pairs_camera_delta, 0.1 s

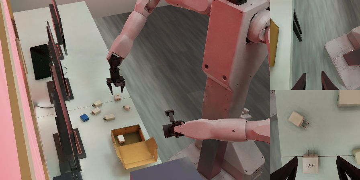R -114 12 2212, 8 90 42, -96 19 -22, 60. L 184 220 1921, -16 15 97, 97 -17 19, 23. Base. Head -44 60. Camera 1548, 0 -76 -65

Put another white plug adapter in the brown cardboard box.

R: position x=-5 y=-16 z=+20 rotation rx=+1.1 ry=+0.1 rz=+0.2 grip=+1 | L: grip=+1 | base forward=+0 left=+0 turn_left=+0.0
